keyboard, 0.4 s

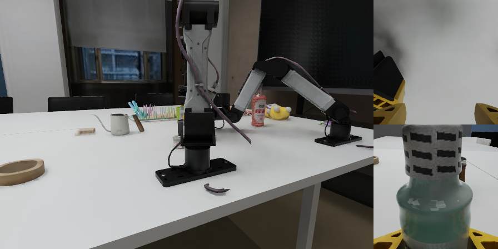R -10 142 872, -96 -1 -26, -26 -7 96, 39. L 15 96 779, -3 100 9, -33 7 -94, 53. Camera 219, 0 21 98, 100 0 0

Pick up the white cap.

R> a1 f6 w1 x10 L> d35 f36 s14 k4
